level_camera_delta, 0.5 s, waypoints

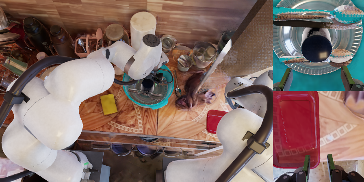R 533 1035 313, -2 100 -9, 15 9 99, 34. L 64 977 441, 1 100 -6, 97 -2 -24, 85. Camera 1150, 1 93 37, 100 -1 0

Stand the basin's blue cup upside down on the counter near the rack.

R500500500500500500501 L503489516506499500499
